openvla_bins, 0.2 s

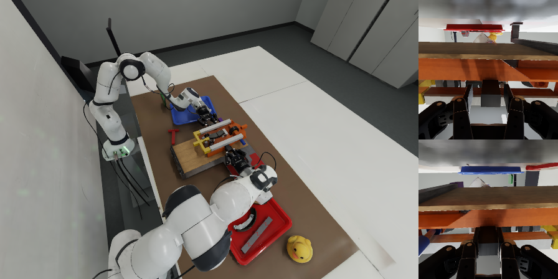R 112 54 1004, -48 -70 53, -88 37 -30, 25. L 22 -85 1103, 45 71 -55, 89 -35 28, 47. Camera 951, 0 -61 -79

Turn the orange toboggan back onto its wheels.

128 128 128 128 128 127 0 128 128 128 128 128 128 20
